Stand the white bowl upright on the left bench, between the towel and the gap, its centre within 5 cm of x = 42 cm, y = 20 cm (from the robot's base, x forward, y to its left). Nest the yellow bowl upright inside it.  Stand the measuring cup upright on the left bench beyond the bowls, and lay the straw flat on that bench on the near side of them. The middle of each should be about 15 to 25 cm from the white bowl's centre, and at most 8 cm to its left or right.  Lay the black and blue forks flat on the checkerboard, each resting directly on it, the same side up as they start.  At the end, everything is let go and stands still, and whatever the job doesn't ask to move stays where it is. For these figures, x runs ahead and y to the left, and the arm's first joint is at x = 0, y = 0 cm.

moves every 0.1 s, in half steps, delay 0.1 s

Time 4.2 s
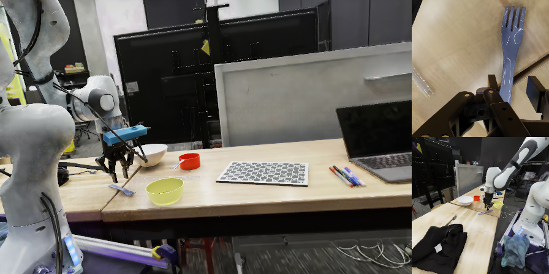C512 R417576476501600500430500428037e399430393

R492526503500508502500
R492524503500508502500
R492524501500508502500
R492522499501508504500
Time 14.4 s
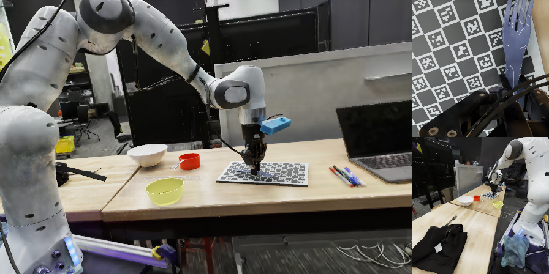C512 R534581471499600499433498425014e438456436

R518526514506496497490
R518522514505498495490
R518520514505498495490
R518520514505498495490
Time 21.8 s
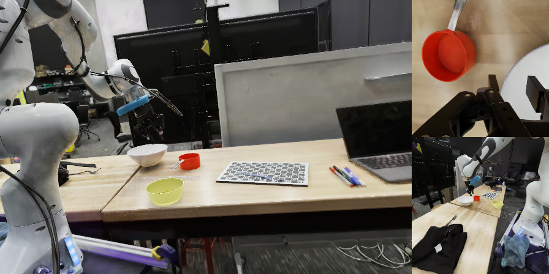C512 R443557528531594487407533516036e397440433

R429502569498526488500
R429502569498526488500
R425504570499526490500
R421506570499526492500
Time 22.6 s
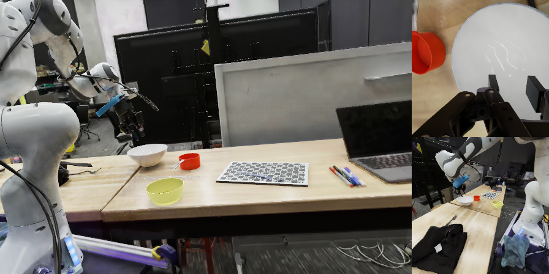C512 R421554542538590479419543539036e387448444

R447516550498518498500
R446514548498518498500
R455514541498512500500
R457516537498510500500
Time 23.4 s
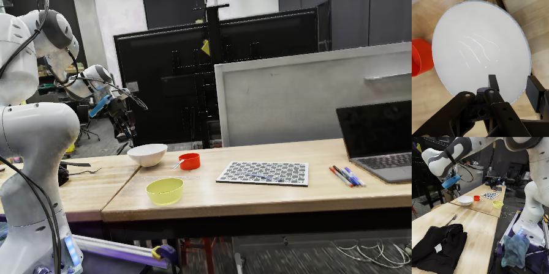C512 R412553550540588475426547548036e383456452

R465518525499508504500
R465518525499508504500
R467518523499506504500
R471520520499504504500
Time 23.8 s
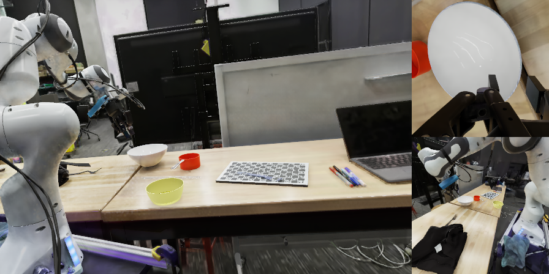C512 R409553551540588474428548551036e382458454

R474520516497504505500
R478520513497504505500
R480520513497502505500
R482520513499502506500
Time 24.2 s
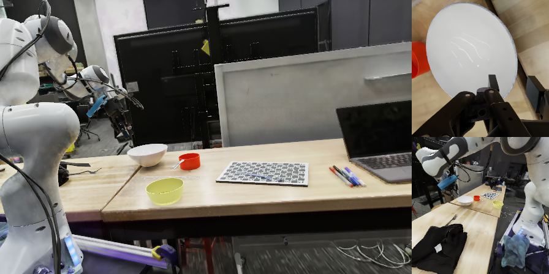C512 R408553552540587473429548551036e381459455

R481520511499502506500
R485518510
R491512507
R497508507
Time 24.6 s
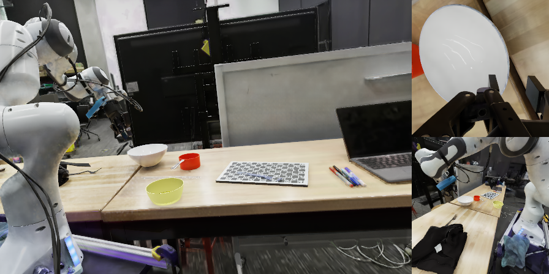C512 R406555553539588473429547552036e381461456

R503502504
R504498499
R504496497
R502496498
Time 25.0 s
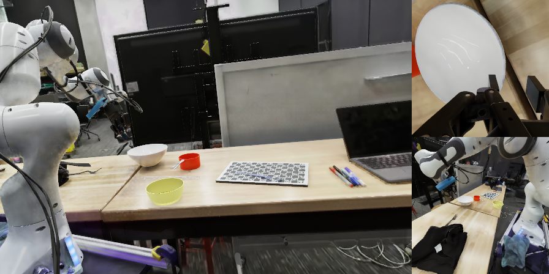C512 R406556554538588472429547552036e381462457

R497498496
R497498496
R497498496
R499498496
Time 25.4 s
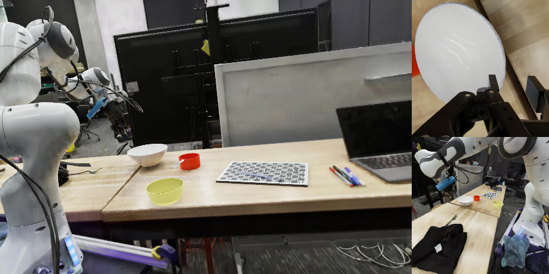C512 R406556554538588472429547552036e381462457

R501498496
R501498496
R501498496
R501498496
R501498496
R501500496
R501500496
hold
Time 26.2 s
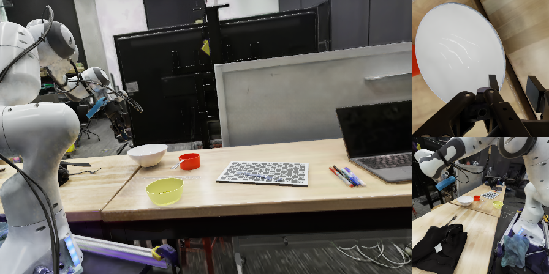C512 R406555554538588472428547552036e381462457

hold
hold
hold
hold
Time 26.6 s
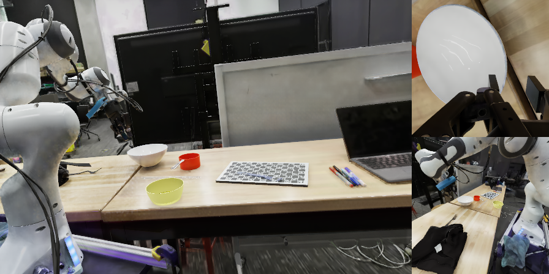C512 R406555554538588472428547552036e381461457

hold
R510524497
R519546493
R527562490
R531564491
R530558496
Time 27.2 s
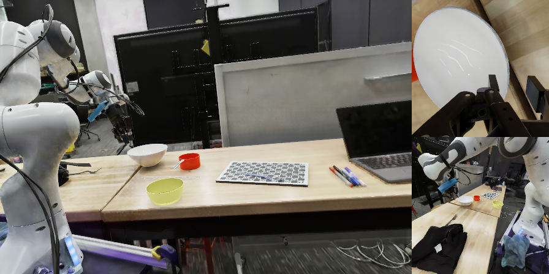C512 R408560551537588471428547551036e381461457

R520540501
R517532506
R513528508
R513528508
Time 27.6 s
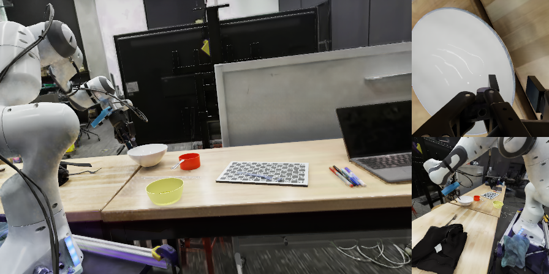C512 R410566549537588470428547551036e382461457

R515526508
R515526508
R518526510
R518526510
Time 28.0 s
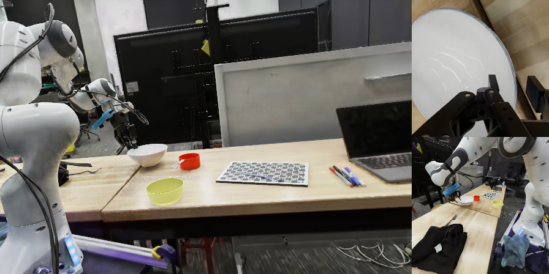C512 R411569548536588471428547551036e382461457

R516522510
R512518512
R510514515
R509510517
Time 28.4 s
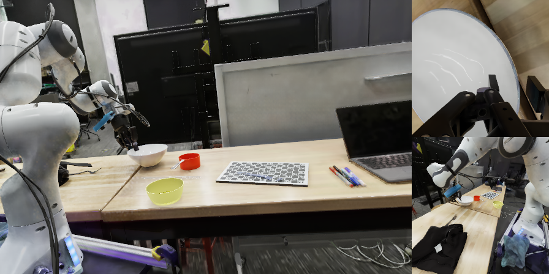C512 R412571547536588470428547551036e383461457

R509510517
R509510517
R510510513
R510508511
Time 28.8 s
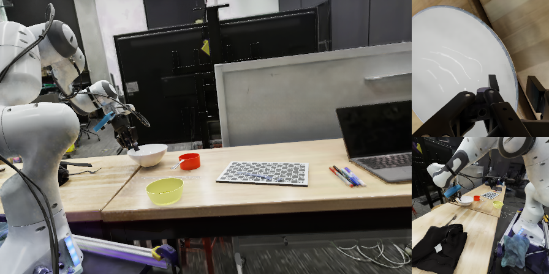C512 R412571548536589472428546552036e383461457

R505504507
R503500506500500498464
R499498504500500498464
R499496504500500498466
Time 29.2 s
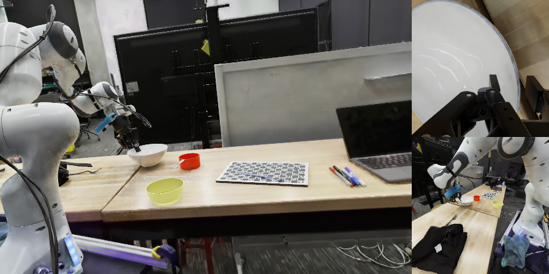C512 R413572549538588472428547551030e383462458

R497498505500500500475
R498498502500500500484
R500498500498502500493
R500498498498502500493
